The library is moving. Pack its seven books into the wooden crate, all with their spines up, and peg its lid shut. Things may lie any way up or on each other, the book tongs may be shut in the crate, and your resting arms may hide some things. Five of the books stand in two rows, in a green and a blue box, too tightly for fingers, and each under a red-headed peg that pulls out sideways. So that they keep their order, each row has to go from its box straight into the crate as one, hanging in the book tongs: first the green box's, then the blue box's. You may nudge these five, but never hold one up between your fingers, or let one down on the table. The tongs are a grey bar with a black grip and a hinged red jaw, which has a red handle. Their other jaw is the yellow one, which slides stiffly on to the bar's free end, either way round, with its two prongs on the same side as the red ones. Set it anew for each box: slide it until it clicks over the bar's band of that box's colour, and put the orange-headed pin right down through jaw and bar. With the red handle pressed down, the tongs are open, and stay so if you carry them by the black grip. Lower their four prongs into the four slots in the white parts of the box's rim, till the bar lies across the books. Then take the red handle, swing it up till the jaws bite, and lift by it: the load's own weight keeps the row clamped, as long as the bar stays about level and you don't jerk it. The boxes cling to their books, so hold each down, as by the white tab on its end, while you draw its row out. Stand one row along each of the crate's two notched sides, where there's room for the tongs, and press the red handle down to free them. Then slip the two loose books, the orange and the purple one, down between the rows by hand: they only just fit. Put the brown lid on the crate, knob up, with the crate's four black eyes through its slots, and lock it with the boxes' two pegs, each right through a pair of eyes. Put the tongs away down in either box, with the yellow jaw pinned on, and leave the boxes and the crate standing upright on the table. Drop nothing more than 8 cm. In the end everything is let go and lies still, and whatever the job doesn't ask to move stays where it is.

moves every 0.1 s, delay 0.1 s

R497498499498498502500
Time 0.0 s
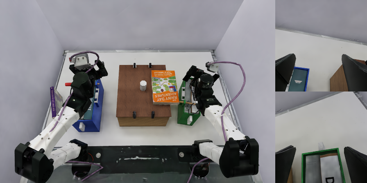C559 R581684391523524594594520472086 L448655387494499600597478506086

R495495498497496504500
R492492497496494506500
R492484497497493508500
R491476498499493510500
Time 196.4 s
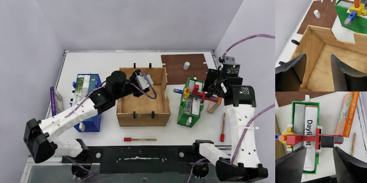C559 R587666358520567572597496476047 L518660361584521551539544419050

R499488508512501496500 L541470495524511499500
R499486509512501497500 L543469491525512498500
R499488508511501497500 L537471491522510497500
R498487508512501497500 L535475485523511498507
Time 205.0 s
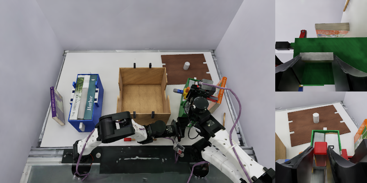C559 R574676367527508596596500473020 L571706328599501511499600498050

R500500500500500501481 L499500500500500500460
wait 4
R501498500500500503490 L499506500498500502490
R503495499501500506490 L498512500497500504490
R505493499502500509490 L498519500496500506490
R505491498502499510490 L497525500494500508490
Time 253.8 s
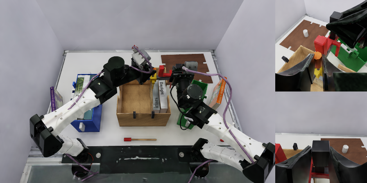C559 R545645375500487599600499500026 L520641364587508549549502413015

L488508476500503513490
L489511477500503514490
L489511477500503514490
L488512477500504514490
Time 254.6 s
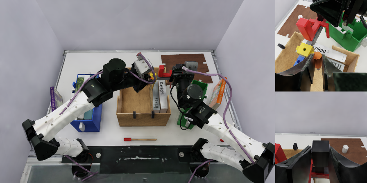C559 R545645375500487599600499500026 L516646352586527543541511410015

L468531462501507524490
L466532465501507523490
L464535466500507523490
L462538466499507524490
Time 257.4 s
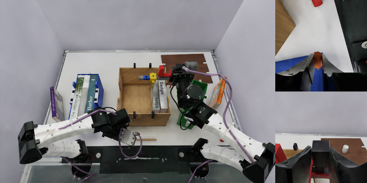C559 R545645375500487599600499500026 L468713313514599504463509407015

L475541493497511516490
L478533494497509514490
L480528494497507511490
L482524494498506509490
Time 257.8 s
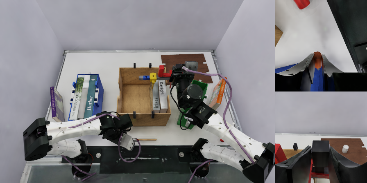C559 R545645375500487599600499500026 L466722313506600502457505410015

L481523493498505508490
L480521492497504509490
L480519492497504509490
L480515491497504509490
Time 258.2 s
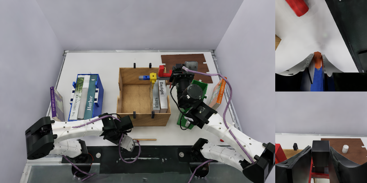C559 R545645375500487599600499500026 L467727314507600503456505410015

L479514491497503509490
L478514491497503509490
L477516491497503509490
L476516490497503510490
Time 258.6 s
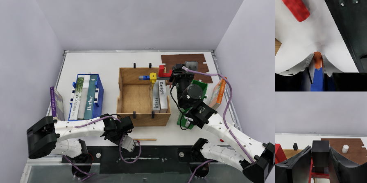C559 R545645375500487599600499500026 L467729314507600503456506411015

L477513490496503509490
L478510491497503509490
L477508490496503509490
L476508490496503510490
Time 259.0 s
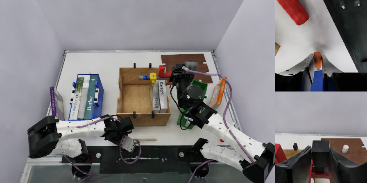C559 R545645375500487599600499500026 L468730314508600503456506411015

L476508490496503510490
L477507490496503509490
L483504493497502507490
L489501495498501505490
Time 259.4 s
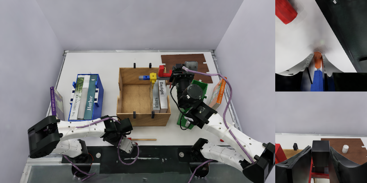C559 R545645375500487599600499500026 L463732312502600501453501412015

L496499497
hold
hold
L502499501
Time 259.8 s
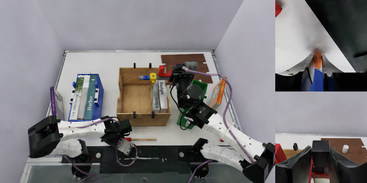C559 R545645375500487599600499500026 L461732311499600500452499412015

L502499501
L502499501
L502499501
L502499501
L502499501
L502499501
L502499501
L502499501
L502499501
L502499501
L502499501
L502499501
L502499501
L502499501501500499522
L502499501500500499522
L502500501500500499520
hold
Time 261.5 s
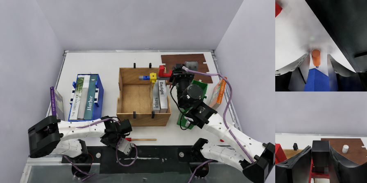C559 R545645375500487599600499500026 L461732311499600500453499412036

hold
hold
hold
L499486500
L500472500
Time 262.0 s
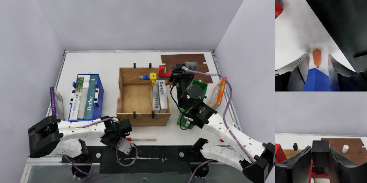C559 R545645375500487599600499500026 L462732312499600500453500412036

L503456498500499497500
L503448495499498495500
L504442489496494491507
L506439485493491487507
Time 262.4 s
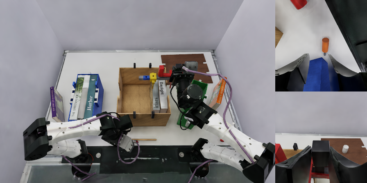C559 R545645375500487599600499500026 L467717313509600503454507411037

L510440485491490485510
L513443487489489484505
L514451492489489485507
L515456496489489485500
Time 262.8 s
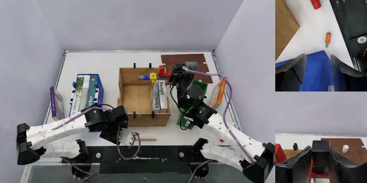C559 R545645375500487599600499500026 L473697312528596501464511407047

L518459501490490484507
L521460505491491483505
L526462511491491481508
L530465515492492481505
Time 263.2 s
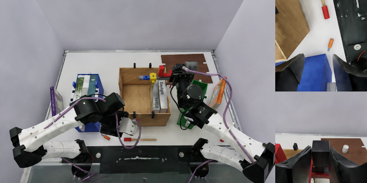C559 R545645375500487599600499500026 L478683315544590500477512403055

L533468520493492480507
L537468524494492479505
L539468528496493477508
L540467531497493476505
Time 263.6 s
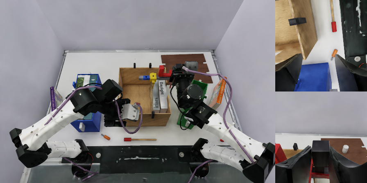C559 R545645375500487599600499500026 L485674322558582501489509401063

L540466533498495476507
L541464535499495476500
L540463536500497476507
L538463536501497476505
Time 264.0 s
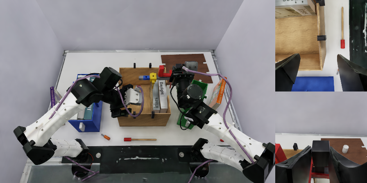C559 R545645375500487599600499500026 L494667333571570506498509400071

L532466531501499478505
L528470527501500481500
L524473522501501483500
L522476520501502485500
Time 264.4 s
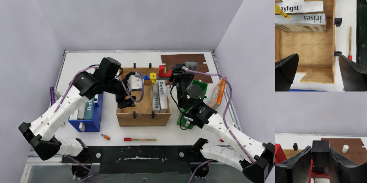C559 R545645375500487599600499500026 L501660341580559508504509400075

L520478520502502486500
L519478520502502486500
L518479521502502486505
L517479521502502487505
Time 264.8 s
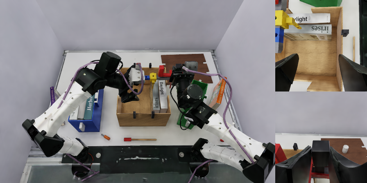C559 R545645375500487599600499500026 L504657347585552509505509401076

L516480523502503487500
L516481523502503487500
L515484523501503487500
L514486523501503487500
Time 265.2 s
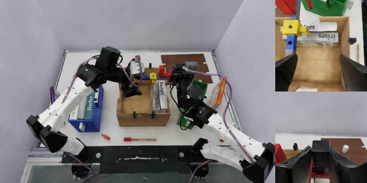C559 R545645375500487599600499500026 L507654353589545509506508400079

L513488523501504487500
L512490523501504487500
L511494522500504487500
L511498521499504488500
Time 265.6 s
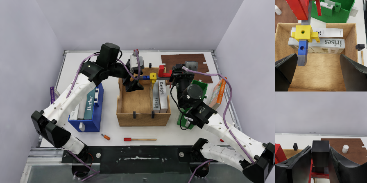C559 R545645375500487599600499500026 L509654360592538508507506400079

L510504517498505489500
L509511514496505491500
L507514510496505493500
L506513508496504494500
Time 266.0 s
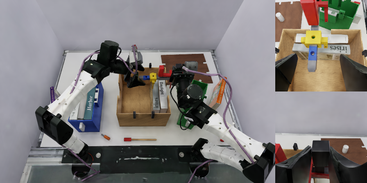C559 R545645375500487599600499500026 L511655365595532506505503400079

L505510505497504494500
L504510504498504494500
L504511504498504495500
L504513505497503495500
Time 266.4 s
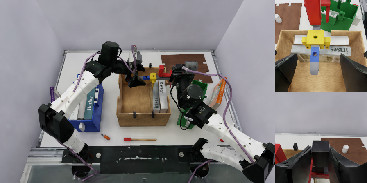C559 R545645375500487599600499500026 L511657366596528504504501400079

L504511504497503496500
L503509503498503497500
L502506502499503497500
L501505501499502497500
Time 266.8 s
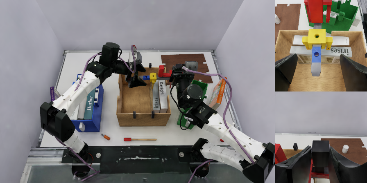C559 R545645375500487599600499500026 L512659367596527503503499400079

L501504501500502498500
L501505501
L500504500
L500504500
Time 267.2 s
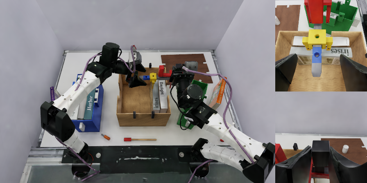C559 R545645375500487599600499500026 L512659367597526502502499400079

L500504500
L501502500
hold
hold
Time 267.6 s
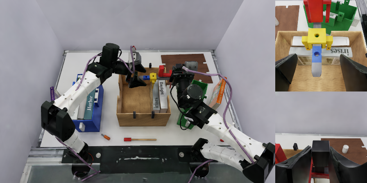C559 R545645375500487599600499500026 L512660367597525501501499400079

hold
L508503501
L514505501
L518507502
L519507502
L518504501
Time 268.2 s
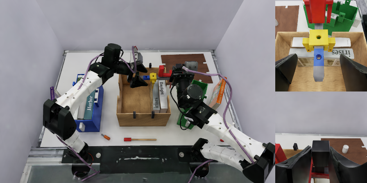C559 R545645375500487599600499500026 L515662368597525500500498400079

L515502502501497501500
L510500502501497501500
L510499503501497501500
L510499503
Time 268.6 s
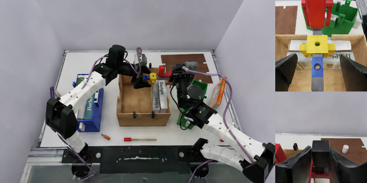C559 R545645375500487599600499500026 L518663368597525500500497400079

L512499503
L512498502
L509495502502498500500
L507493503503498500500
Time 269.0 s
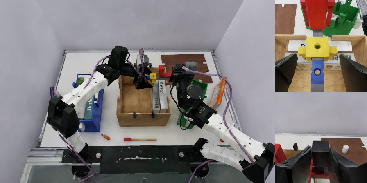C559 R545645375500487599600499500026 L520665368596526499501496400079

L505492503503498499500
L505491503503498499500
L505491502503498499500
L504492502503498500500
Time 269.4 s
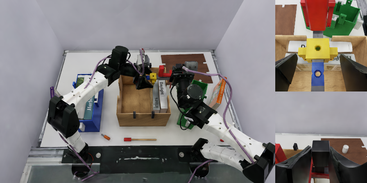C559 R545645375500487599600499500026 L521665368596526500501496400079

L504492501503498500500
L503492502
L501494502
L500496501
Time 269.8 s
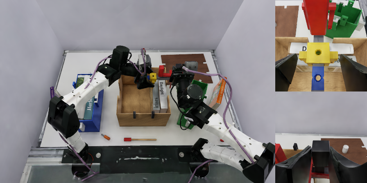C559 R545645375500487599600499500026 L522664368596526502503498400079

hold
hold
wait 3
L499499499499501500495
L499499499499501500495
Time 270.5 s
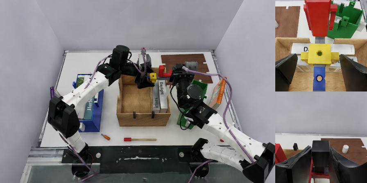C559 R545645375500487599600499500026 L522664369596526503503499400079

L499500499499501500495
L499502498499501500494
L499504498499501500495
L499503498499501500494
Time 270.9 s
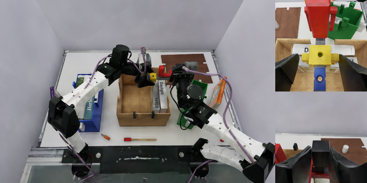C559 R545645375500487599600499500026 L522663369597526503503499400070

L499503498499501500494
L499503499499500500495
L499504499499500500494
L499504500499499501494
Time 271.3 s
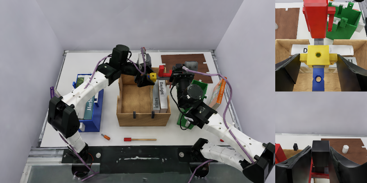C559 R545645375500487599600500500026 L522662368597525501502499400065

L499504500499499501495
L499503501500499501494
L499503502500499501494
L499503502500498501495
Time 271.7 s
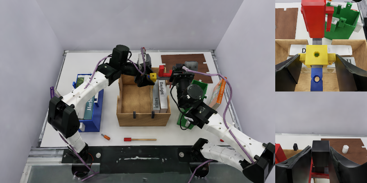C559 R545645375500487599600500500026 L522663368597525500501498400060

L499503502500499501495
L499503502500499501507
L499502502
L500502501
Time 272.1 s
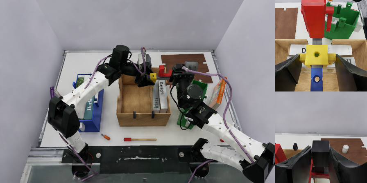C559 R545645375500487599600499500026 L522663368597525500501498400060

L500502501
L499502501
L499502501
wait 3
R505500500500502499490 L499501502
R509500500499505498490 L498501503500499500500
R515500501499508496490 L496502504500498501500
R520501501499510495490 L495503505
R524502501498512494490 L493503506499497501500
R527502501498514493490 L492504507498497501500
R517501500499509496490 L492502504499498501500
R505499499500503500490 L493498501501500499500
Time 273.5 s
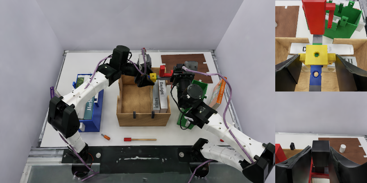C559 R546646376502488599600497498026 L522664368596527502503498400060

R504498499 L493498500
R499498499500500502490 L491497499
R495497499501497503490 L490496498500501499500
R495496499501497503490 L488496498
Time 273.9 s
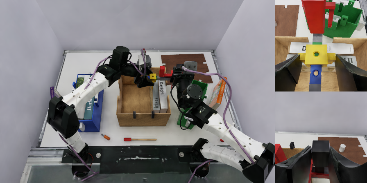C559 R546646375501489599600496499026 L521665368596527502503498400060

R496496499501498503490 L486495499
R498496499501499503490 L484496499
R500496499501500503490 L483496500
R502496500501501503490 L483496501
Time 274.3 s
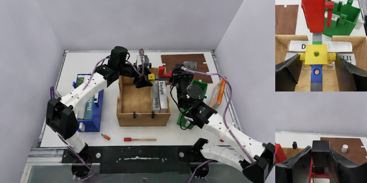C559 R545646375498488599600497501026 L519664367596526502502498400060

R502496500 L483496501
R502496499 L486496501
R502496499 L485497501
R502496499 L485496501
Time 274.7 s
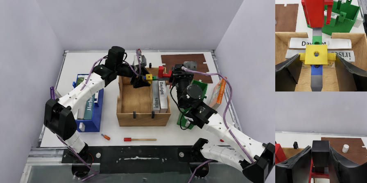C559 R544646375498488599600498502026 L517664367596526502502498400060

R503496500 L487497501
R503496500 L489497501
R502496500 L492497501
R501496499 L492497501
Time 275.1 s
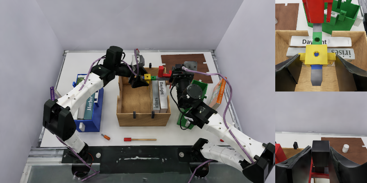C559 R545646375499488599600499501026 L515664367596526502502498400060

R501496500 L492497501
R502497500 L493497501
R501497500 L494497500
R500497500 L496498500
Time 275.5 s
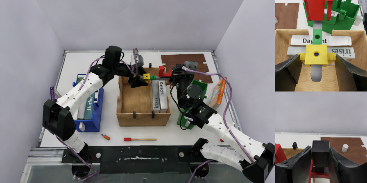C559 R545646375500488599600499500026 L514664368597526501502498400060

R500497500 L498498500
R500498500
R500498500
hold
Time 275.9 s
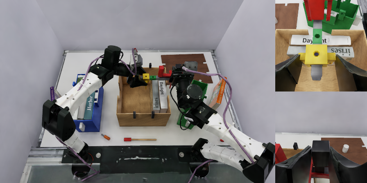C559 R545646375499488599600499501026 L513663367597526501502498400060

L500499500500500500522
L500499500500500500522
L501499500501501500517
R499502500 L506497496502502499500
